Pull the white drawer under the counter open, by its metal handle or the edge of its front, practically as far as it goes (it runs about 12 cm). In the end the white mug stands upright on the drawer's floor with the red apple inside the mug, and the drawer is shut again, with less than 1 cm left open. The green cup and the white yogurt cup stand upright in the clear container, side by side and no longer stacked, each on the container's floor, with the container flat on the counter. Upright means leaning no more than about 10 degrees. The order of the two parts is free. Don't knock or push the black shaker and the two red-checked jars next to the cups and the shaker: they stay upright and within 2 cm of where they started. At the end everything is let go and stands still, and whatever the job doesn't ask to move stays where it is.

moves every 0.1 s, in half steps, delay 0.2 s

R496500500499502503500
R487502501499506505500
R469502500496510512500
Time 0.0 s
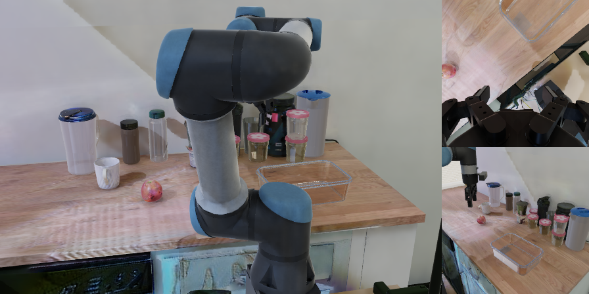C520 R521604573498600497586501449085

R453504500493518520500
R434502500490524527500
R421498501487530533500
R409492501480534537500
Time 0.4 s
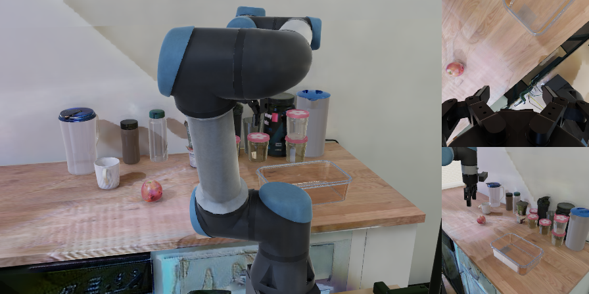C520 R514604573487599495580508441085

R399484502476540542500
R390476503468546545500
R385464506463550548500
R382454510457554549500
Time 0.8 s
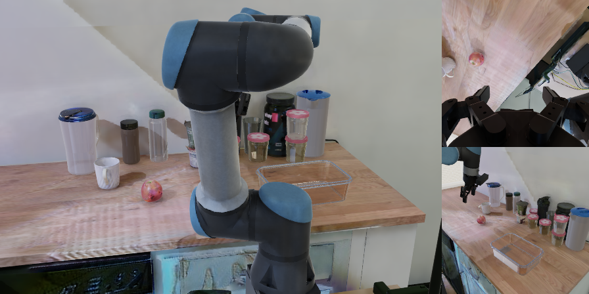C520 R496602574461591489560516422085

R384442516451556550500
R386430524444556550500
R394420533438556551500
R402412543432556550500
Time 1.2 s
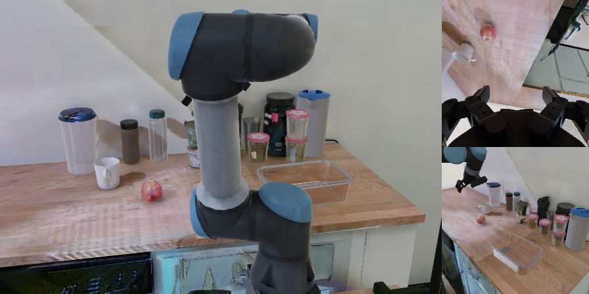C520 R476592577430570484526504404085

R413408553428556550500
R423404562423552551500
R437406573420550550500
R452408583420546550500
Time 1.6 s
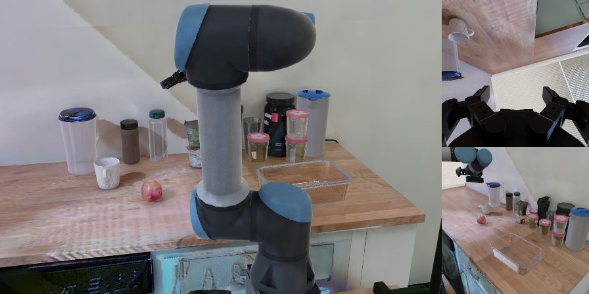C520 R459575586408537489497465406085

R466416591419542548500
R479424597422540549500
R490434599423536546500
R500444600427534546500
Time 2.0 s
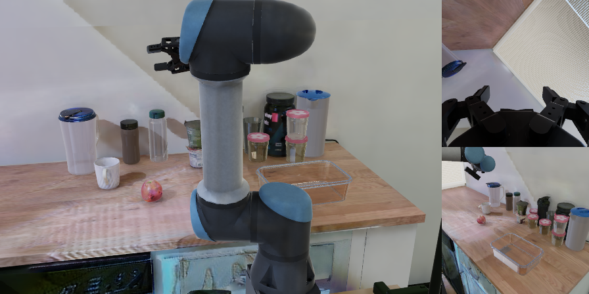C520 R452559601400505506492423437085

R508454598431528544500
R513466592437526543500
R518476585444522538500
R519484575452520533500
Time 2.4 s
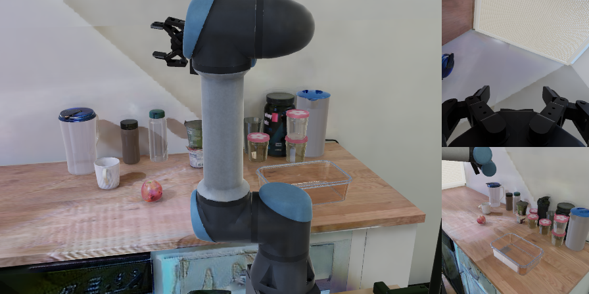C520 R453551617404487525506405471085

R519490566459516529500
R516494553468514524500
R512500539476510519500
R509502523486506511500
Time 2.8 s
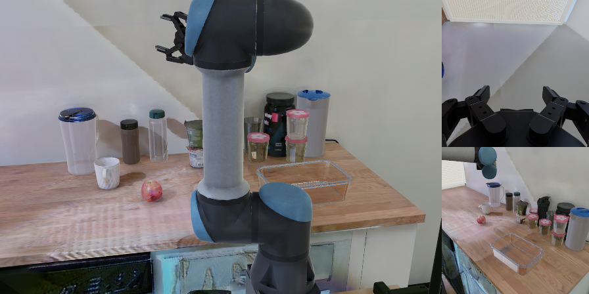C520 R457547631413476543526403499085

R503504510491502505500
R499504503
R498504501
hold
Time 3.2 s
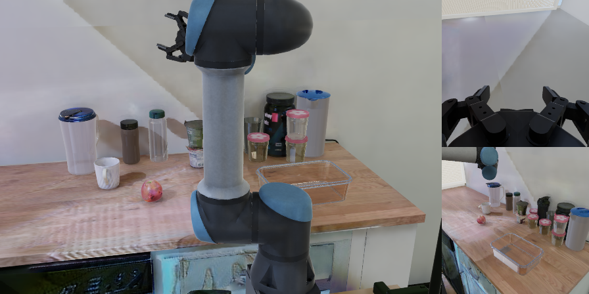C520 R458547634415475546530405504085

R501504502
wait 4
R504510511493502504500
R513538541472506512500
R526584582444516527500
R542636620414524540500
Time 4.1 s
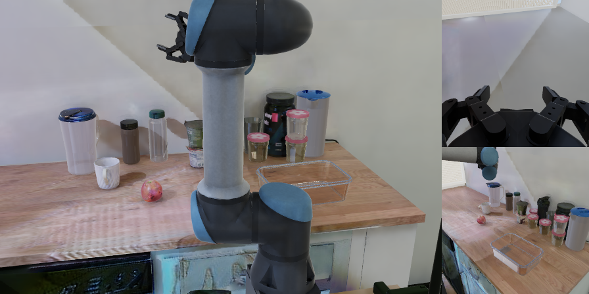C520 R458549636416475549533406509085

R555686638395536547500
R566732633383544549500
R573768610381552546500
R580784578386556543500
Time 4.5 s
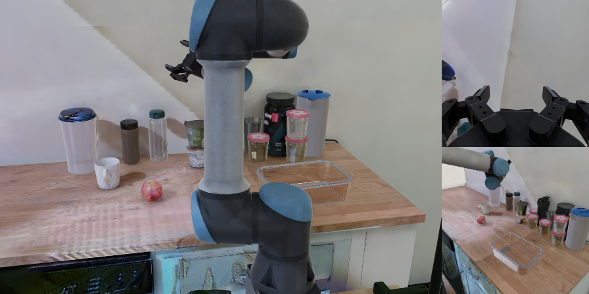C520 R468579659434493574561437549085

R579776541397556534500
R571744509412552525500
R555690490432544515500
R537620487457528507500
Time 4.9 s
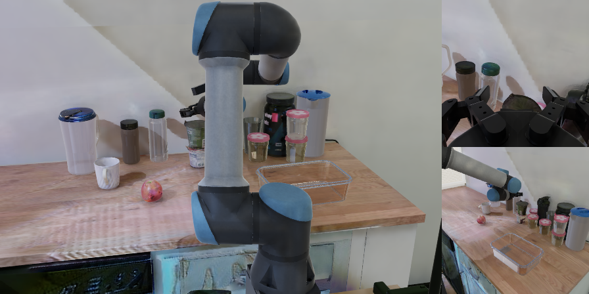C520 R482629668459536584588489547085

R515552493482512501500
R504512500
R499498503
hold
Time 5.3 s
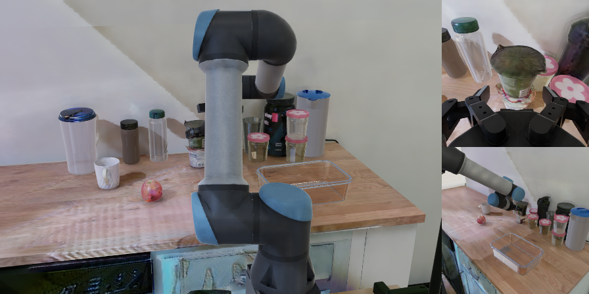C520 R486644667468550580593500537085

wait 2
R498504508
R496510516
R493514523
R493514523
R493514523
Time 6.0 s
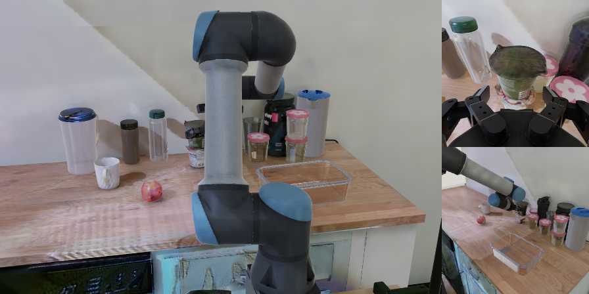C520 R486645669468550580593500537085

R491514524
R491514524
R490514522
R492514521
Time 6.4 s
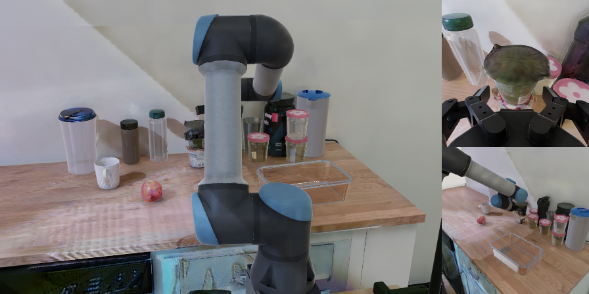C520 R484648673468550580593500537085

R489512521
R492508514
R495506510
R496506509
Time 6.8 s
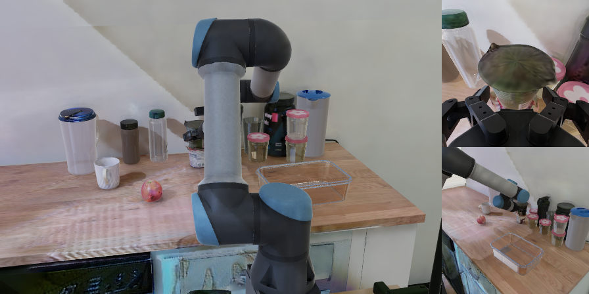C520 R483650677468550580593499537085

R495508510
R495508510
R496504505
R498502504
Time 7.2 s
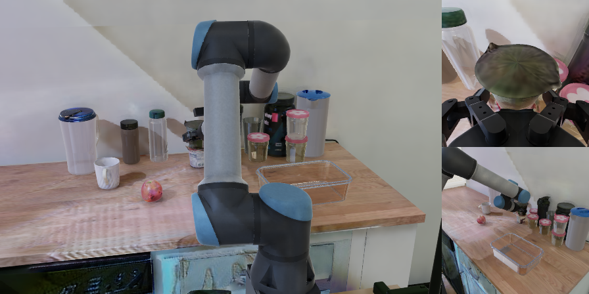C520 R482651678468550580593499537085

R497500499498500501460
R500500500498502501460
R499500498500500500460
R500500500500500500460
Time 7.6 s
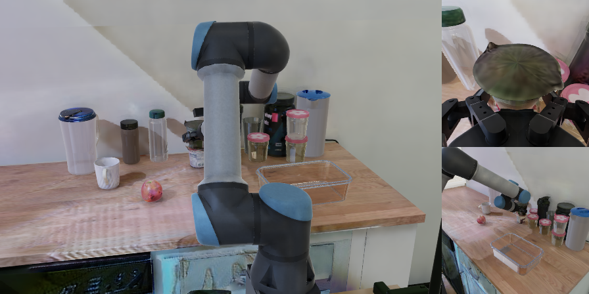C520 R482651679468550580593500537073

R499500498500500500460
R499500498498500501460
hold
hold
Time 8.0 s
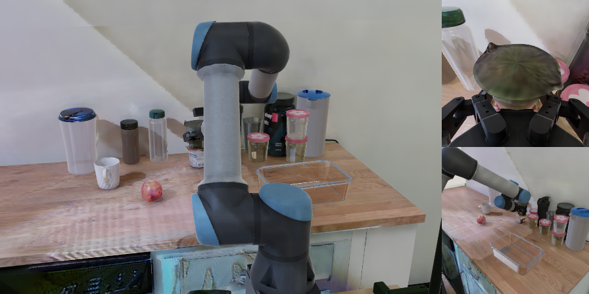C520 R482651679468550581593500537073

hold
hold
R502490499
R502480499
R500472500
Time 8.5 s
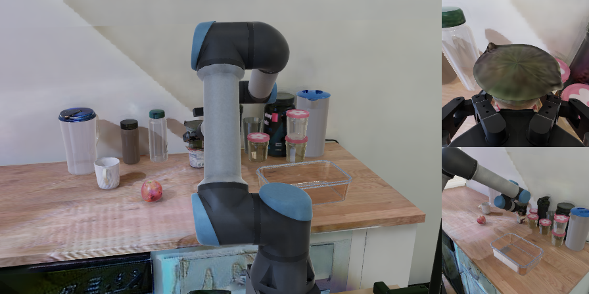C520 R482651679468551580593500537072

R499466503
R499464503
R499460503
R499470503
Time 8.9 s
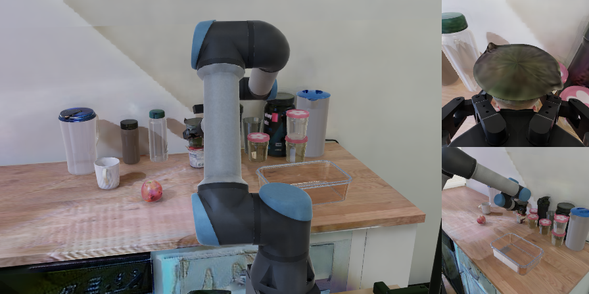C520 R482648678468551580593501537072

R500478504
R500488504
R499488503
R501492502
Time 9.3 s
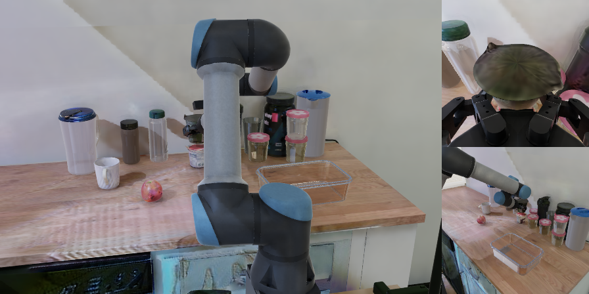C520 R482645678468551580593501537072

R501494502
hold
hold
hold
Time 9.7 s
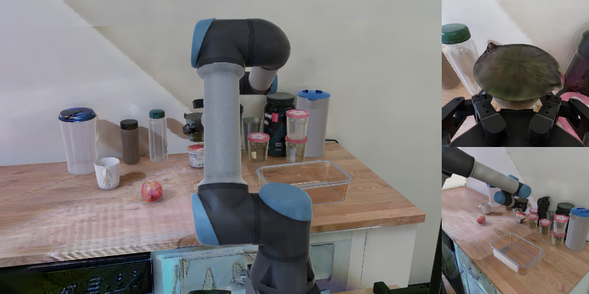C520 R482644679468551580593500537072

hold
R546488498497516499490
R647458489491552501490
R741432467485586502490
R730432455488582503490
R628464468494546501490
R537492487498514501490
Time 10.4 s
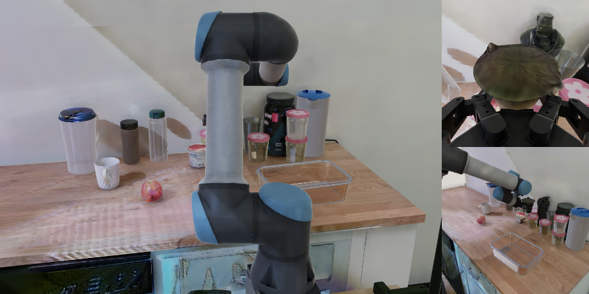C520 R514634675501556583600502498073

R502506499
R501506497
R499506498
R499506498
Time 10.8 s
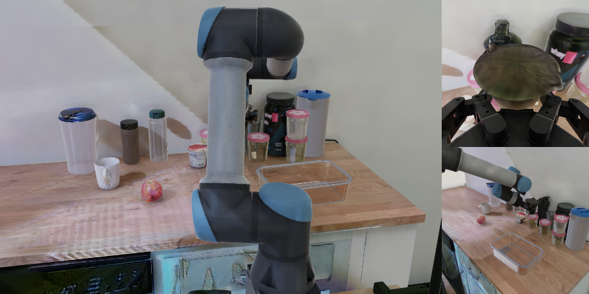C520 R519633673506556582600502492072

R500504500
R500504500
R500504500
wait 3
R519506493499506498490
R570520477497526499490
R639536447497552499490
R700546410497576499490
R731546373501590497490
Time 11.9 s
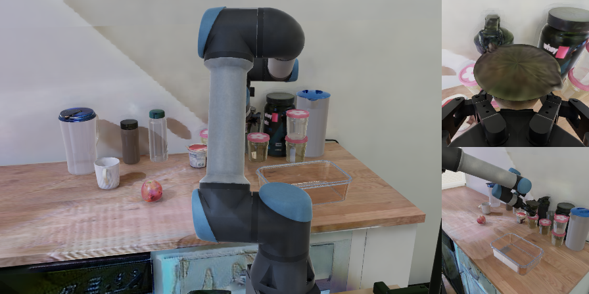C520 R529637669517558580598502478072

R737538339503598493490
R716528319507596491490
R680514317509586488490
R634506342510568489490
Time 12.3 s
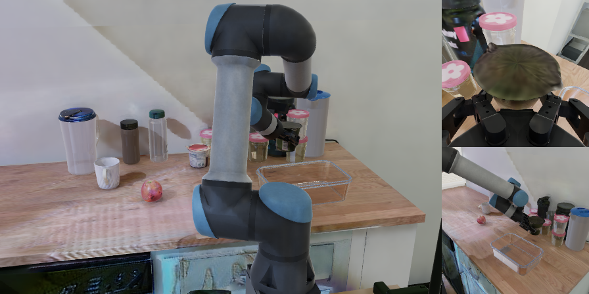C520 R570645643560556557569499428072

R581498393507544491490
R536494451504520495490
R508494486502506499490
R502494499
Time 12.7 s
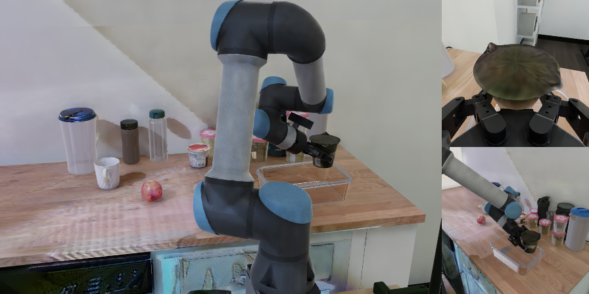C520 R588646622578550537543499410072

R500494500
R500494500
R500494500
R500496500
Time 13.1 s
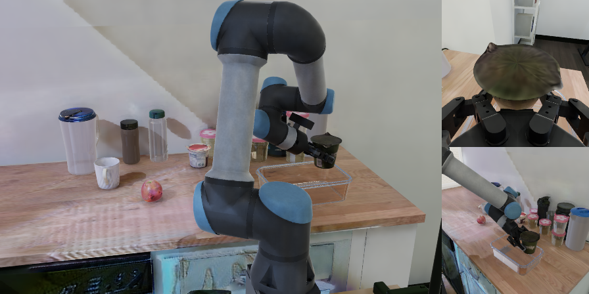C520 R588646621578550537542500409072

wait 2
R500508500
R500518500
R500528500
R500532500
R499534498
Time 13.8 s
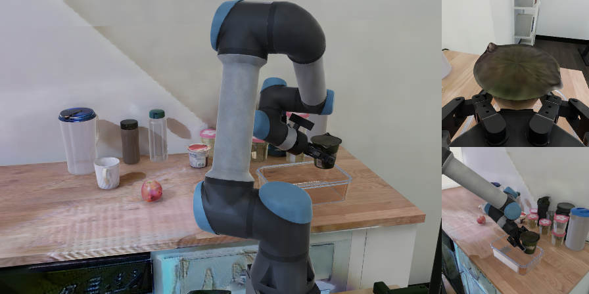C520 R588648622578550537542500409072

R499534498
R498536497
R498536497
R500536496
